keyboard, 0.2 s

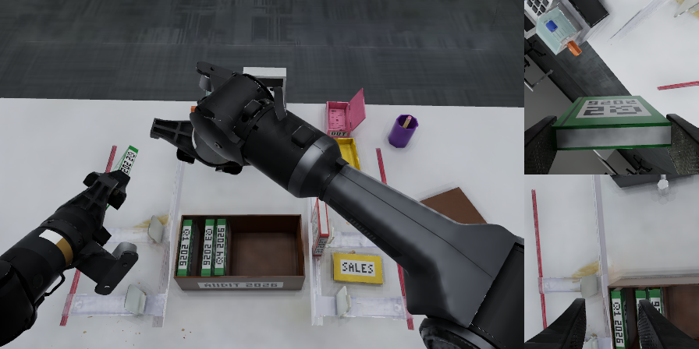R -82 444 311, -30 90 31, 94 34 -8, 35. L -229 475 262, 10 56 83, -63 68 -38, 74. Camera 692, 0 84 54, 100 0 0

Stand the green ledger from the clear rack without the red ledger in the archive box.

R> a22 r2 w8 k2 e1 j4 L> x11
